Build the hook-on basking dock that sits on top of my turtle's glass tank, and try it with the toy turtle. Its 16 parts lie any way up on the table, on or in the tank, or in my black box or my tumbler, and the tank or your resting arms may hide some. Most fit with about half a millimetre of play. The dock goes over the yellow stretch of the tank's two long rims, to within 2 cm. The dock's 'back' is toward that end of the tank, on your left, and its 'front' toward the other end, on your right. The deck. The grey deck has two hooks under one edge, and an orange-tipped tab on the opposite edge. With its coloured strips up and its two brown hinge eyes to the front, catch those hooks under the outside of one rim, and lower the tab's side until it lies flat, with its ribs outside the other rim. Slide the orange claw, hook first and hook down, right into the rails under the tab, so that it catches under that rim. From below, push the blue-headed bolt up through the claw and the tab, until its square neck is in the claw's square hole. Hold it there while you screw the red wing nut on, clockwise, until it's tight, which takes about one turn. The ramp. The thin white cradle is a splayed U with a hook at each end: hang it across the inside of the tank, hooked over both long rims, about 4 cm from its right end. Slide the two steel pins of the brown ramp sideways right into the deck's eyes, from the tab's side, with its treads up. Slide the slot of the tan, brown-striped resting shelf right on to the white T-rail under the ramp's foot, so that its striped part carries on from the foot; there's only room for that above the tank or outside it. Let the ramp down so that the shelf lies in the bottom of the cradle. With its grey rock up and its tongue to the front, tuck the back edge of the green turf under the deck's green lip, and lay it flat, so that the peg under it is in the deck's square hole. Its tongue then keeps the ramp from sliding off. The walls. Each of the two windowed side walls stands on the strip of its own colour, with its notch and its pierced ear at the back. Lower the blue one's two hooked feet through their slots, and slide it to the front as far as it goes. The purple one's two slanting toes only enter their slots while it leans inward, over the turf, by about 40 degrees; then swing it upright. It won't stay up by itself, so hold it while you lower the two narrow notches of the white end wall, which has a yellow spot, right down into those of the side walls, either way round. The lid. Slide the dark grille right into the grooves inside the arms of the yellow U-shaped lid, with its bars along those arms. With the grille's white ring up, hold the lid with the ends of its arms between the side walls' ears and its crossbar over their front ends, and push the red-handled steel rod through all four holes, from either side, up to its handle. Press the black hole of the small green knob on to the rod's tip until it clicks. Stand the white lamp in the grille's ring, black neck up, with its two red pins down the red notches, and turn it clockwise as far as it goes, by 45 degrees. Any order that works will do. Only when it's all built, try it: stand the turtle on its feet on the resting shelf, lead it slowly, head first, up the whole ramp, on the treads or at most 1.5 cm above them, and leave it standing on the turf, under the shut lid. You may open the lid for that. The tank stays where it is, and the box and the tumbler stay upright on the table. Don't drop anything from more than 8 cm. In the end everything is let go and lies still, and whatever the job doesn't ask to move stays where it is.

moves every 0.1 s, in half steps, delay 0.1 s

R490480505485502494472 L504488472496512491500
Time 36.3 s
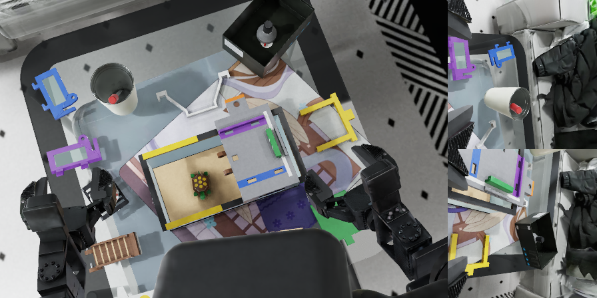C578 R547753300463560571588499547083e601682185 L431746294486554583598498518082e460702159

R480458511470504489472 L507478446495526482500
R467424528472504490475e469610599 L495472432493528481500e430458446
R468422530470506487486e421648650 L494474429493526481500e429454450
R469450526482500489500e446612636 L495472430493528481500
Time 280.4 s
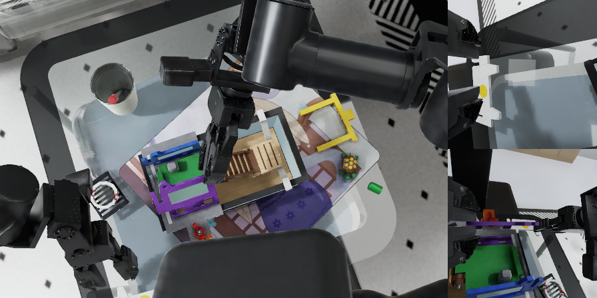C578 R492740287472566430476565572006e577677300 L447781242517587453596496527038e400666234

L498516493498494508500
L500512492496496505500
L502506492
L499502496
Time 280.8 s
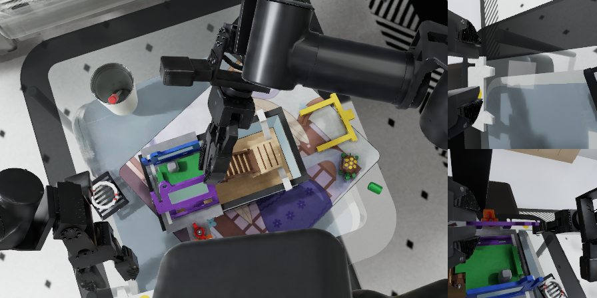C578 R492740287472566430476565572006e577677300 L447783242516587453595499530038e400667235

L497500495
L499500496
L499502496
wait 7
L501518490
L504536478
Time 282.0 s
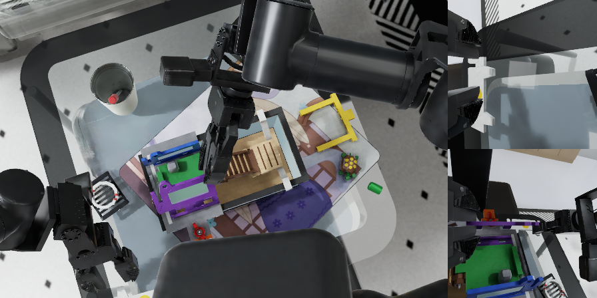C578 R492740287472566430476565572006e577677300 L447785241516587453595499530038e401668235

L505534476
L505524483
L503520490
L503520488
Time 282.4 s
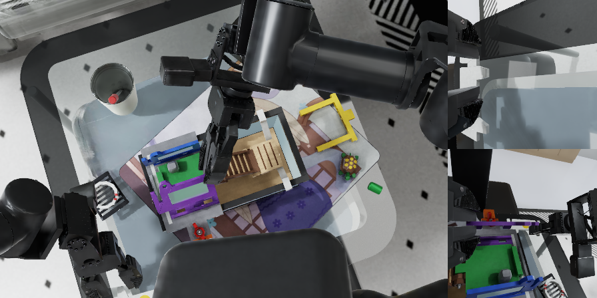C578 R492740287472566430476565572006e577677300 L448790237516587453595499530038e402671234

L500512492
L501504498
L499500502500500500462
L500500500500500500462
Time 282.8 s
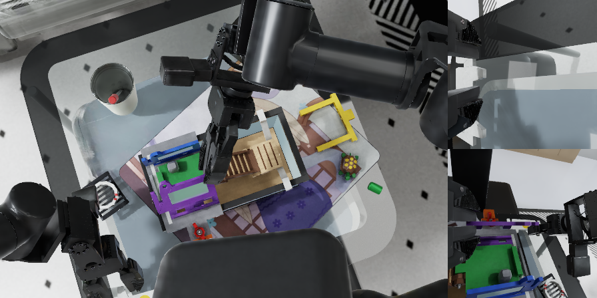C578 R492740287472566430476565572006e577677300 L448792236515587453595499530028e403672234

L500498500500500500472
L500498500500500500482
L500498500500500500482
L500500500500500500482
L500482500
L499464502
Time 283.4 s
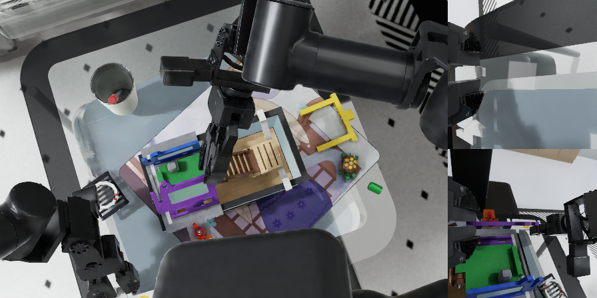C578 R492740287472566430476565572006e577677300 L448791236515587452596500529018e402671234

L501456504
L501456504
L503474505
L502490507
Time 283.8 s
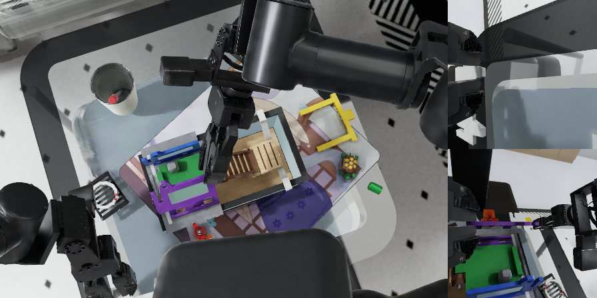C578 R492740287472566430476565572006e577677300 L448784236515587452596500530018e399667232

L501498504
L501498504
L501498504
L501498504
L501498504
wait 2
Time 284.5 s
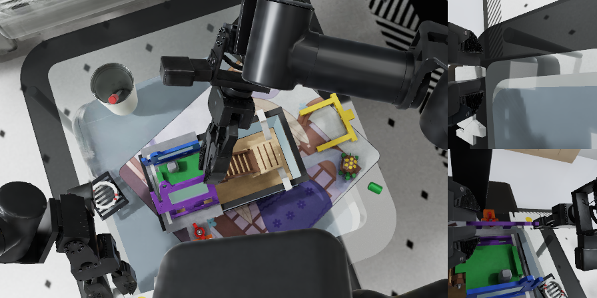C578 R492740287472566430476565572006e577677300 L448783236515587452595500530018e398666231

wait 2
R498520499 L499484512509508490490
R498538499 L497470526517516478490
R499544496 L494464536520520475490
R499538498 L493464538522520475490
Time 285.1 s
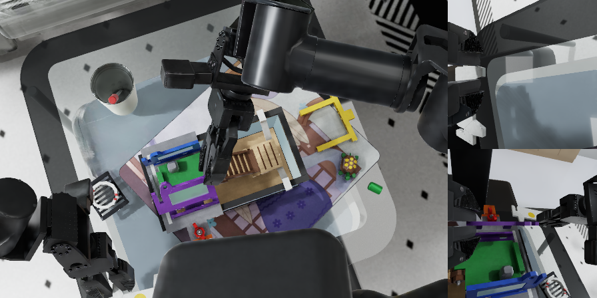C578 R492746287472566430476566572006e577679299 L448778240523588459597484520018e396663229

R498522499 L496462536522520475490
R498508499 L494462534521520477490
L496462536521520477490
L494464536522520475490
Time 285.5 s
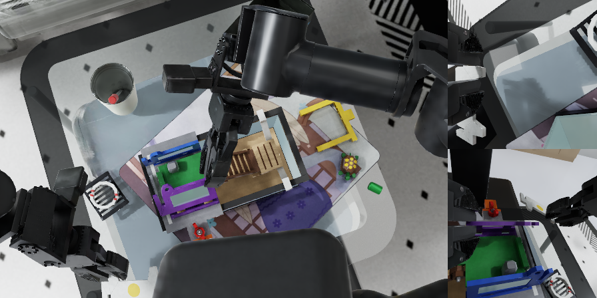C578 R492748287472566430476566571006e576680299 L447771247534589468594465502018e393659226

L494464536523520478490
L492462535525520480490
L496462536527518479490
L494462536527518479490e487488461
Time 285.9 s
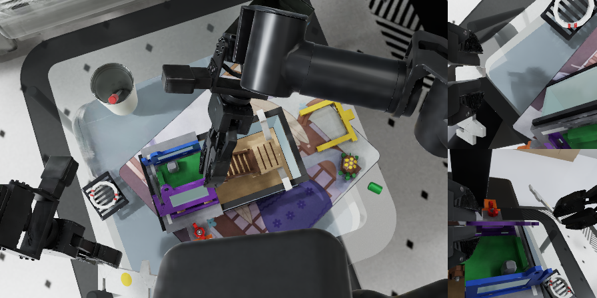C578 R492749287472566430476566572006e576680299 L446763254546586478585451482018e390655221

L494462534526518481490
L497464532528518481490
L497464532530518484490
L494464534530518484490
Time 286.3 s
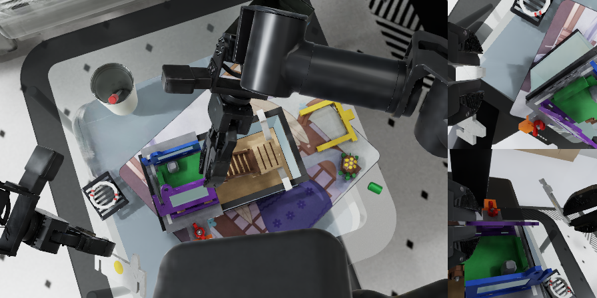C578 R492749287472566430476566572006e576680299 L445755261555582488574445460018e387652213

L496462534530518484490
L495464532532516484490
L495464530532516484490
L494466527531516486490
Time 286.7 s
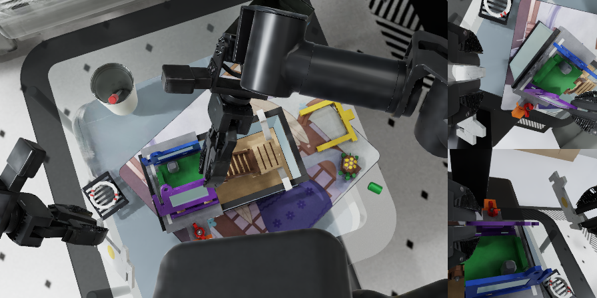C578 R492749287472566430476566572006e576680299 L445747269565576499560448439018e386649205

L495466530532514489490
L498466529532514489490
L498466527532514489490
L495466530532512489490
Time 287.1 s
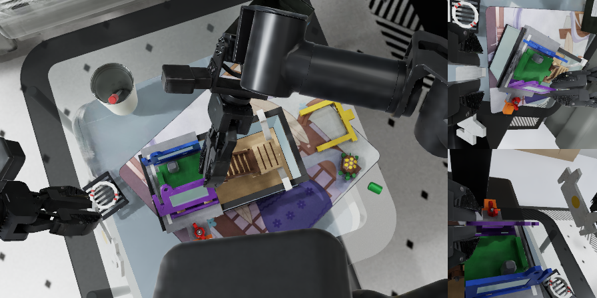C578 R492749287472566430476566572006e576680299 L444739275572569510549460422018e386648199

L494466529534512491490
L494466529534512491490
L496482515520506495490
L494486513518506497490
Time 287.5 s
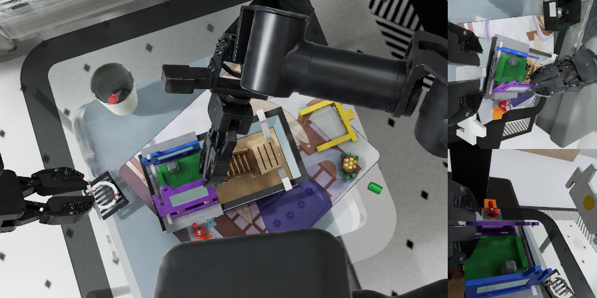C578 R492749287472566430476566572006e576680299 L443732281576562519541475412018e386648196

L497478516523508494490
L497480518521506494490
L498492508511504497490
L500494506509504498490
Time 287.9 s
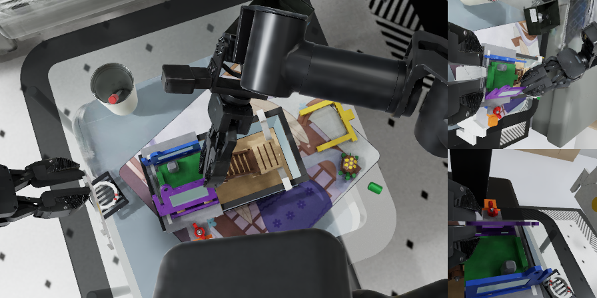C578 R492749287472566430476566572006e576680299 L442729284579556523537486408018e386648195

L502490509511504497490
L499490510511504497490
L500490508511504497490
L502490509511506497490
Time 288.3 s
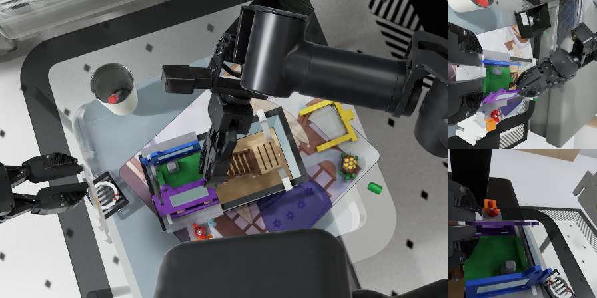C578 R492749287472566430476566572006e576680299 L442726286581552526535493406018e386649196

L500492508509506498490
L500494506506504500490
hold
hold
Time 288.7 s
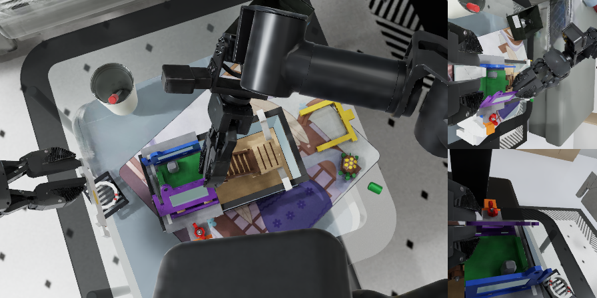C578 R492749287472566430476566572006e576680299 L442724287582550526532497405018e386649197

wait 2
R502508501
R502514501
R502518501
R502512501
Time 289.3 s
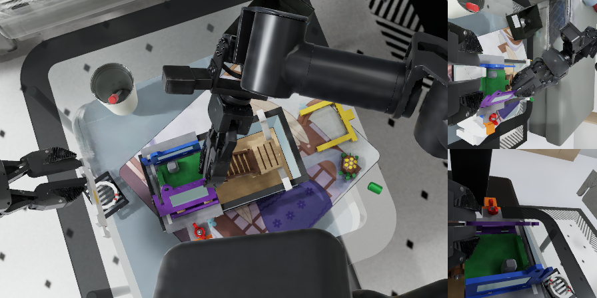C578 R492750287472566430476565572006e576681298 L442725287582550526532497405018e386650197

R502510501
R502512501
R502514499
R502516501
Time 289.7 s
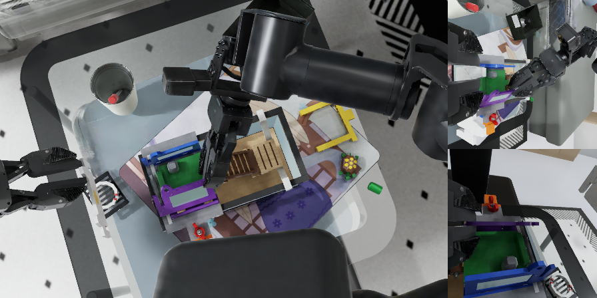C578 R492752287472566430476565572006e575681298 L442725287582550526532497405018e386650197

R502510501
R502504501
hold
hold
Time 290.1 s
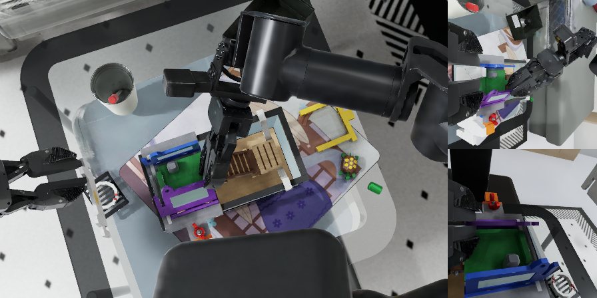C578 R492753287472566430476565572006e576682297 L442725287582550526532497405018e386650197

R502508501
R502516501502500501495
R504510495515500506495
R505500491526500510495
R505496489534500512495
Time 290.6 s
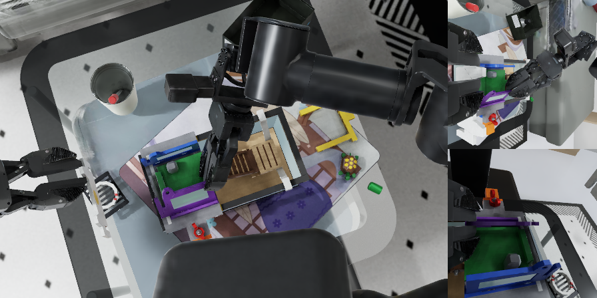C578 R492755286469571437473557577006e580683296 L442725287582550526532497405018e386650197

R505494489534500512495
R505494489535500510495
R505496489535500510495
R505496489532500511495
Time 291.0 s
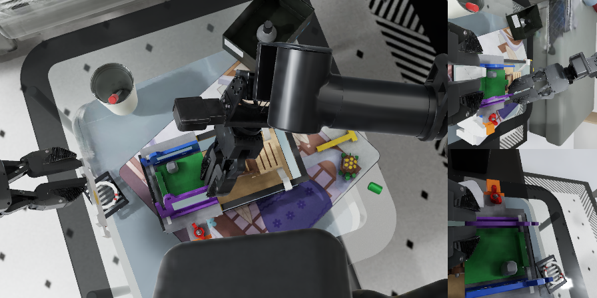C578 R493753284463582456470534589006e590684292 L442725287582550526532497405018e386650197

R505498489528500510495
R505500489529500508495
R507500490529500508495
R507500490529500508495
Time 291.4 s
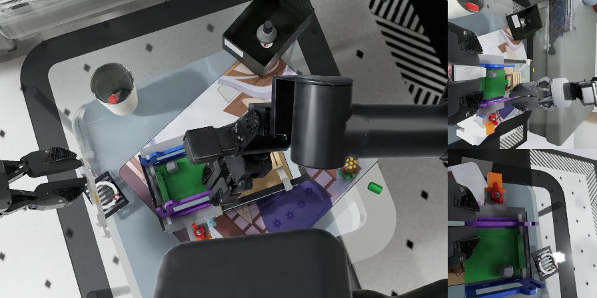C578 R493753282456586473468513594006e597685288 L442725287582550526532497405018e386650197

R508500488529500508495
R507500492515500504495
R505502497
R502502499
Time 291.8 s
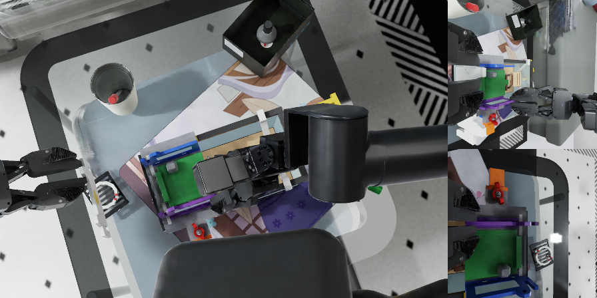C578 R494753280453587484468500595006e600686285 L442725287582550526532497405018e386650197

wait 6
L529502508
L557504519
L570502518
L563500519
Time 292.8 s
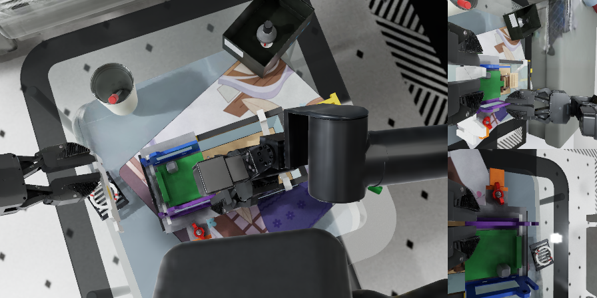C578 R494753280453587484468500595006e600686285 L451725290582550527532497405018e386651200

L556500516
L548500514
L536500511
L529500508
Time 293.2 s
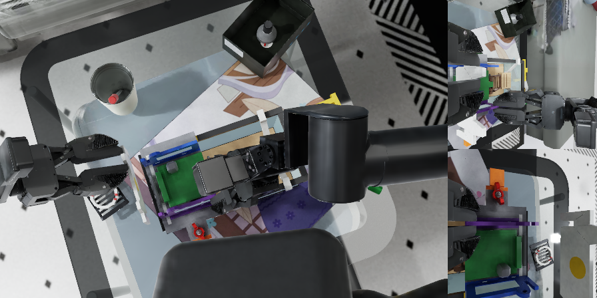C578 R494753280453587484468500595006e600686285 L460726293582551526532497405018e386652204

L521504508
L515508504
L512512503
L510514503
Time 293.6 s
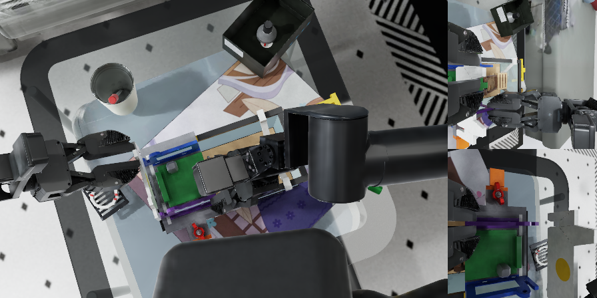C578 R494753280453587484468500595006e600686285 L464727295582550526532498405018e387653207

L510514501e503514503
L511514499e504514501
L508510502
L504506501
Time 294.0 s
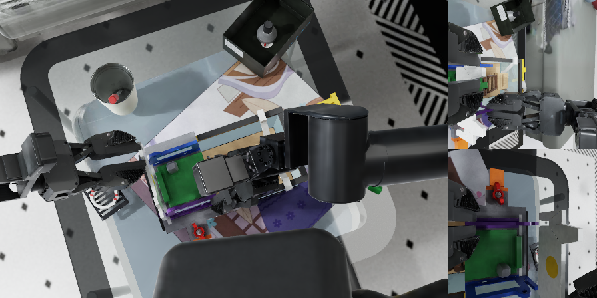C578 R494753280453587484468500595006e600686285 L466729295582550526532497405018e387655208

hold
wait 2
L498512499501498498490
L498522499
L499526498
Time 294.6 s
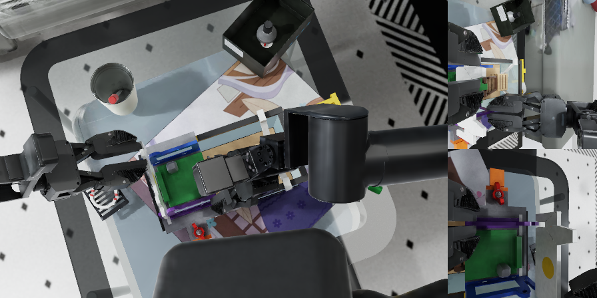C578 R494753280453587484468500595006e600686285 L466731296582550527533498406018e388656208

L499522498
L499516498
L501514496
L502512499
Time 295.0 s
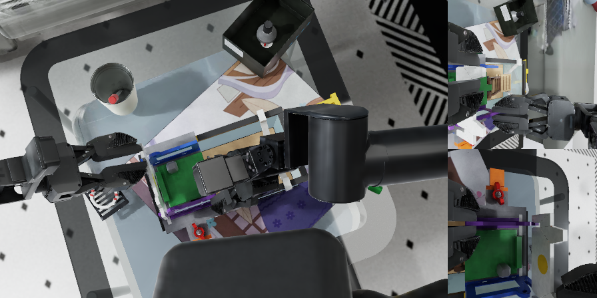C578 R494753280453587484468500595006e600686285 L465734296583549527533498406018e388658209

L501512498
L501512498
L501514496
L501514496
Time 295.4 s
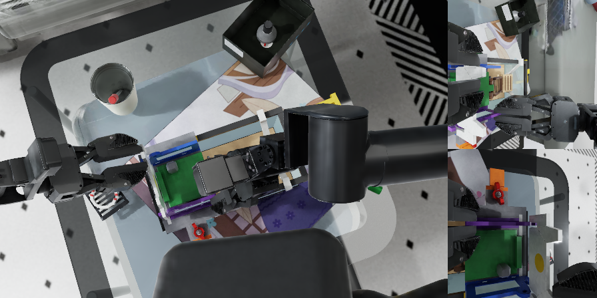C578 R494753280453587484468500595006e600686285 L466737296583549527533498406018e389659210

L501508498
L501504498
hold
hold
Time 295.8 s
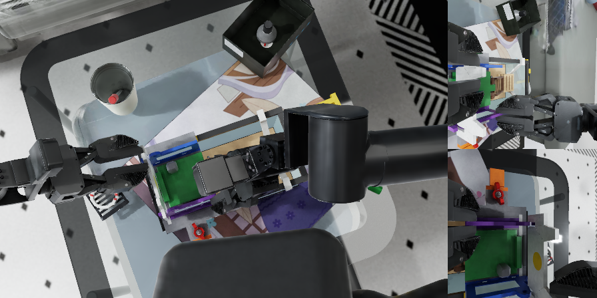C578 R494753280453587484468500595006e600686285 L465737296583550527533497406018e389660211

L501508498
L501516498
L501520498
L502518499
L502518499
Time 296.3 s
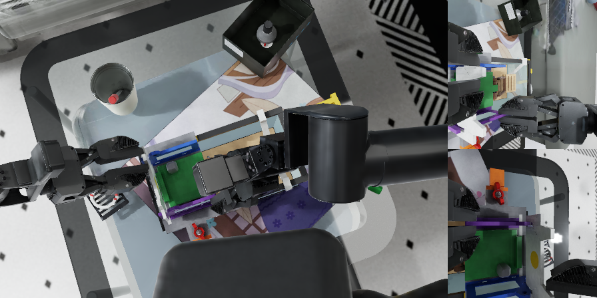C578 R494753280453587484468500595006e600686285 L465741296583550527533497406018e390661211

L501518498
L501518498
L501520498
L502514499
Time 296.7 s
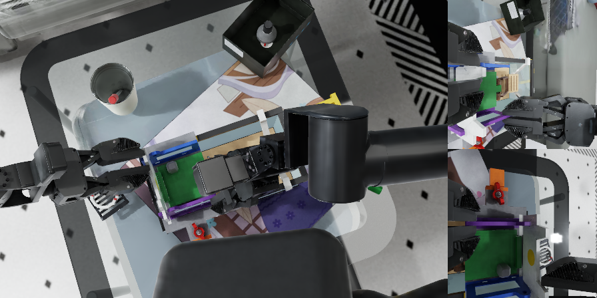C578 R494753280453587484468500595006e600686285 L465744296583549527532497405018e390662213

L502510499
L501512498
L501514498
L501512498
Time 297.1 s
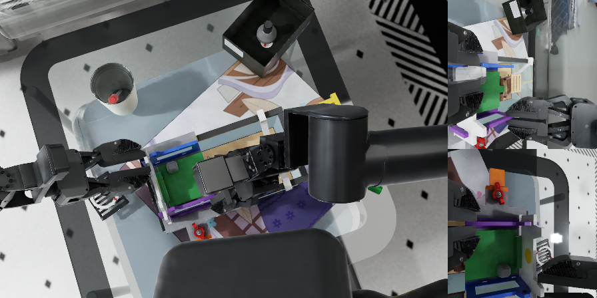C578 R494753280453587484468500595006e600686285 L466746295583549527533497405018e391664213

L501514498
L501512498
L501506498
L501504498
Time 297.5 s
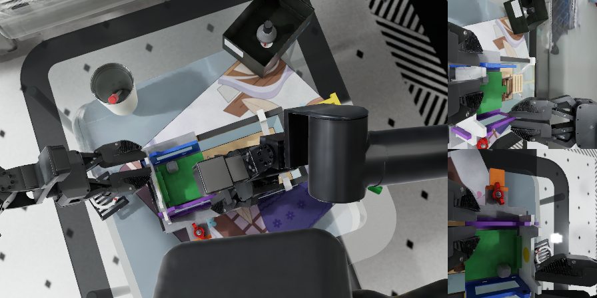C578 R494753280453587484468500595006e600686285 L466748296583549527533498405018e391665214

L501504498
L501504498
L501504498
L501504498
L501504498
L501504498
L501504498
L501504498
L501504498
L501504498
L501504498
R502500501500500500515 L501504498498498501515
R502500501500500500515 L501504498498498501515
R498498501499500502513 L501504498498500499512
R491494502501498502506 L500500500500500500505
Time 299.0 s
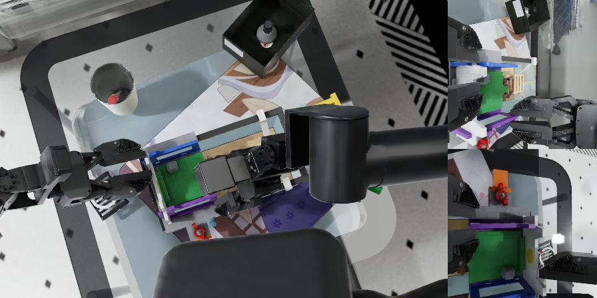C578 R495754280454587484468501595018e601686284 L466748295582550527533497406031e391665214

R491494502
R491492504
R490490505
R490490505
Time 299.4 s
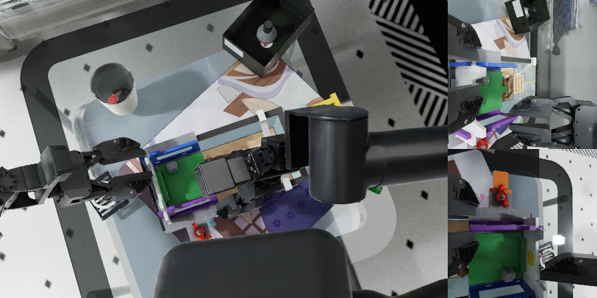C578 R495754279454587483468501595020e601686284 L466748295582550527533497406031e391665214

R490490505
R490490505
R490490505
R491492504
R494496500
R496498499
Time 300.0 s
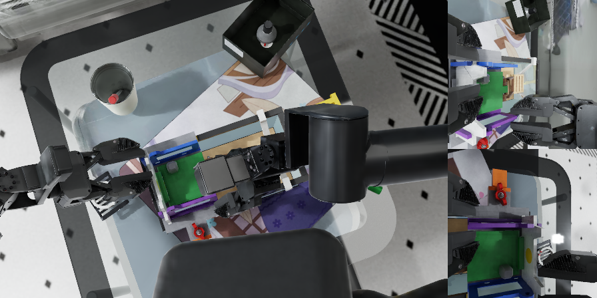C578 R495753280454587484467500595020e601686285 L466748295582550527533497406031e391664214

R496498499
R496498499
R496498499
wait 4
R503488503 L490492497
R509478505 L481484494
R522460509 L461474491
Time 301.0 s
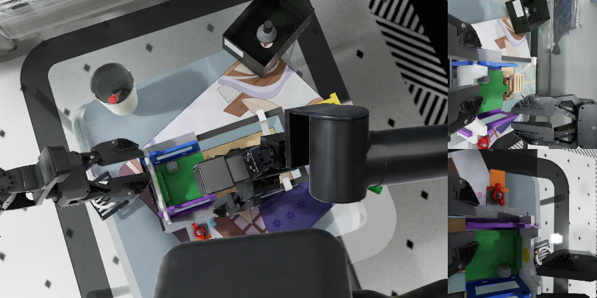C578 R495751280453587484467500594020e602684285 L464747294582550527533497406031e390663212

R532446511 L448466487
R544464527501500502522 L454470478497492497500
R555488539501500502522 L472476469491482495500
R565502542499502498517 L480482461487480494500
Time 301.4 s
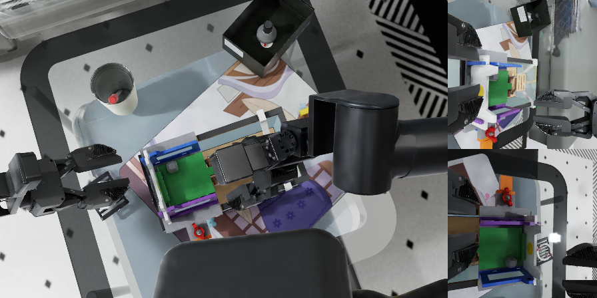C578 R503744285452586484467499594036e609678285 L455742290581550530539493408031e388658205

R544504529499502498507 L488490471491488495500
R544504529 L488490471490486497500
R555504533 L485486464487482496500
R566506544499500498500 L479486458485480494500
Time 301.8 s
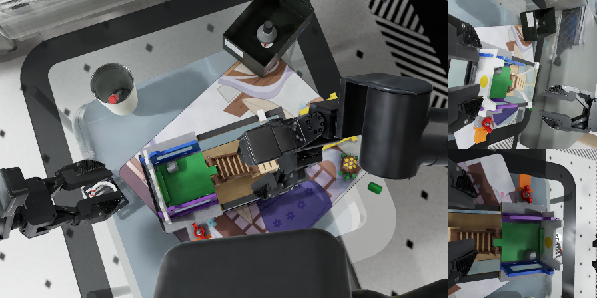C578 R513744292452586484467499594042e619670282 L452739283579551535549484414031e387654196

R545504530 L487488473491486495500
R545504532 L486490471491486495500
R554504535 L483486464489482495500
R568506545 L477488458487480494500
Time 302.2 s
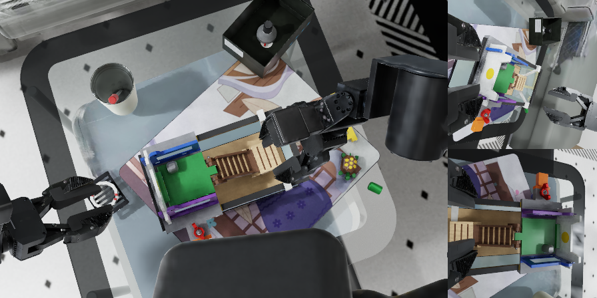C578 R523744298453586483466499594042e625662279 L448737276576551541558477422031e387649187

R547504531 L488492471491486495500
R545504530500500500500 L488492471491486495500
R555502533 L483486464488482492500
R570506545 L477486458486478492500
